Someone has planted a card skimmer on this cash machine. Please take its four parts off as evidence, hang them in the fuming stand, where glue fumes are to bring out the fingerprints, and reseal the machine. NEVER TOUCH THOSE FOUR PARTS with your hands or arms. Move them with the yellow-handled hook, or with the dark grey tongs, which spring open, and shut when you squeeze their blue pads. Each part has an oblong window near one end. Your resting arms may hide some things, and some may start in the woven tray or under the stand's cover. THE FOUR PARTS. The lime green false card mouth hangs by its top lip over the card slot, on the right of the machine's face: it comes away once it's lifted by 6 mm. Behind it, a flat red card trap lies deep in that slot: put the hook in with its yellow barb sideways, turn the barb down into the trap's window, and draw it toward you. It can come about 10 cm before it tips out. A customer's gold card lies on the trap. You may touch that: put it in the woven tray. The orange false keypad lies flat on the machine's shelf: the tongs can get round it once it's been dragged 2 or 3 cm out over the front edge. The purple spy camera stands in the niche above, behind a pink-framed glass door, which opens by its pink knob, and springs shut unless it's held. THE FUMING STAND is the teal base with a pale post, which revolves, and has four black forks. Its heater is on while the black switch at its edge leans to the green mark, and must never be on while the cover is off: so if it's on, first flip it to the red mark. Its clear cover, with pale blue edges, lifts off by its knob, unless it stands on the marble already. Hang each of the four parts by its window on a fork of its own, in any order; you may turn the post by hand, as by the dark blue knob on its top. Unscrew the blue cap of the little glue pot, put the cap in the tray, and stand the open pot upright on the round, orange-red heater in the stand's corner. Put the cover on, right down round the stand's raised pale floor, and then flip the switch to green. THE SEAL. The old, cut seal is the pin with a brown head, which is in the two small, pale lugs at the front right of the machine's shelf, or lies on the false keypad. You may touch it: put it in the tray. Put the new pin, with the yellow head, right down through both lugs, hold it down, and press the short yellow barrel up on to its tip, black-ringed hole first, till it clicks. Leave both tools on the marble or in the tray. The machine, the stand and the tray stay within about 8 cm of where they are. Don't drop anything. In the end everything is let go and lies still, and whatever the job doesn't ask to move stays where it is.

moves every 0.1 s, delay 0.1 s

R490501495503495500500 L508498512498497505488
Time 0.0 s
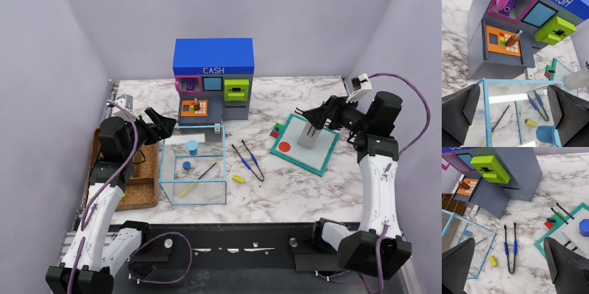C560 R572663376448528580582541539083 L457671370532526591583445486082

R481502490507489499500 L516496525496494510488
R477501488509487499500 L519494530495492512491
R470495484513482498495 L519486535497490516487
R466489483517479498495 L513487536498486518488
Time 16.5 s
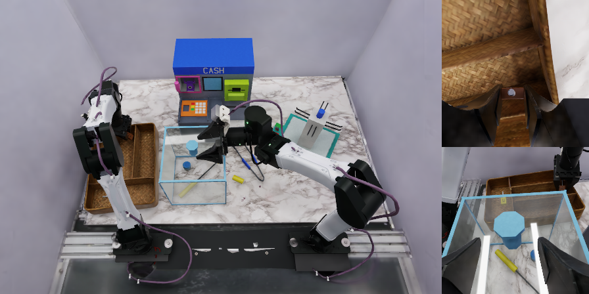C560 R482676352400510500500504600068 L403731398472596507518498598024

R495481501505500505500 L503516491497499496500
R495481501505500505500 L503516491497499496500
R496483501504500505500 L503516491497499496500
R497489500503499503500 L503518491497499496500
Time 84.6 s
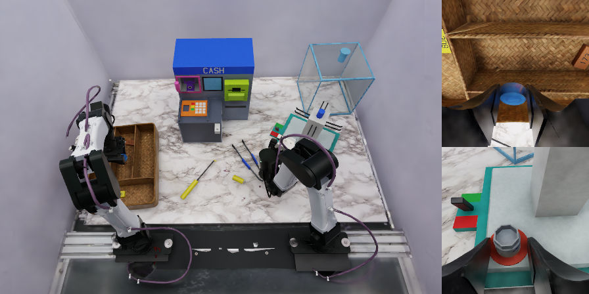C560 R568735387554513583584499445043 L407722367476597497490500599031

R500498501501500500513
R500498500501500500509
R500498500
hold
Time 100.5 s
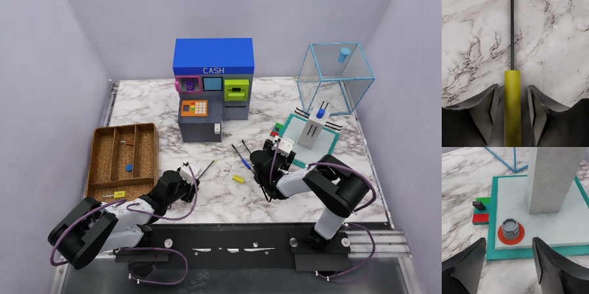C560 R561720377554513583584500445055 L474743345550557565579501438034

L499500500500500500466
L499500500500500500478
L500500500500500500484
L500500500500500500484
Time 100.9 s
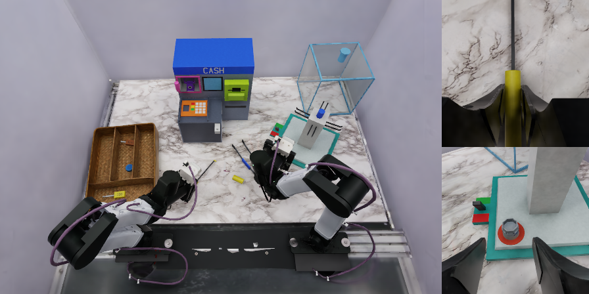C560 R561720377554513583584500445055 L474743345550557565579501438018

L500500500500500500484
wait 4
R500495498499499500500 L500495500
R500489497497498501500 L500490500
R501484495496497501500 L500485500
R500482495495496502500 L501482501
R499487494493496501500 L502480503
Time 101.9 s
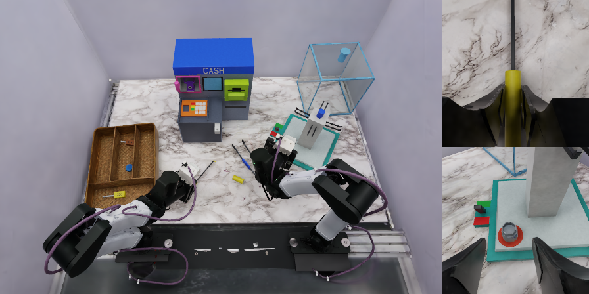C560 R562715376554514583584501446055 L473742344550557565579501438018

R500492493491495500500 L504478505
R500488491489494500500 L508471507500500498490
R502482489488493501500 L510467507500499496490
R503472487487492502500 L513464506499498494490
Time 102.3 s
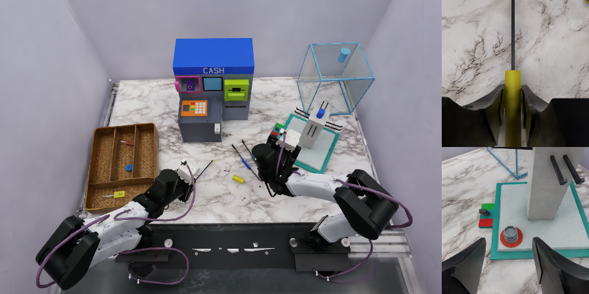C560 R561708375550519584586501449055 L473737344550557565579501438018

R505468486485492502500 L515463505497497492490
R509470486484492501500 L517467504496497490490
R511473486482491500500 L519471503495496489490
R512486488484493498500 L518477502496497490490
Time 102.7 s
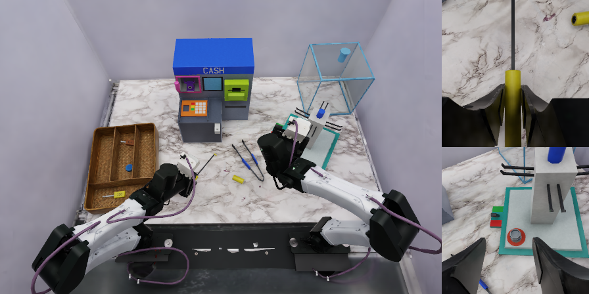C560 R561692373542527587589505455055 L476729345551556565580497440018

R512485489484493499500 L521476503496497488490
R511482490484493499500 L524473505496496486490
R509484492486494499500 L523473506497496487490
R510478493488494501500 L525472507497496485490
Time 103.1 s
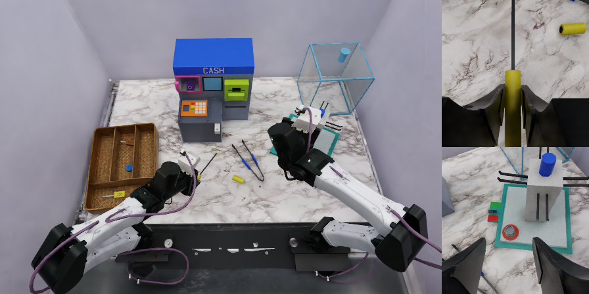C560 R564683371537536586591502460055 L479726345554555564581488443018

R511477491487492500500 L526471508497495483490
R510480493488493500500 L525473508497495484490
R510474493489493501500 L528467511498494481490
R509474492488492501500 L530463514498494478490
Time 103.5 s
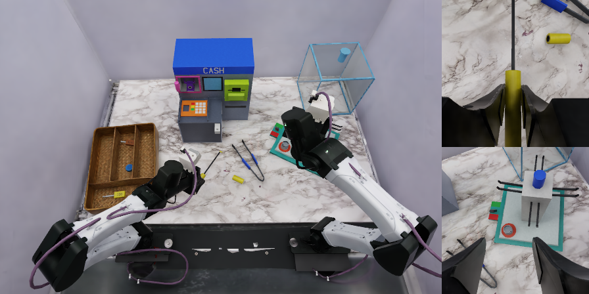C560 R567672370532543585593503463055 L484724344556554563582477447018

R509479493488492500500 L529463515499494479490
R505491496490494499500 L530460517498493476490
R500508497490495497500 L532458518497493474490
R496518499490496497500 L531458519498493474490
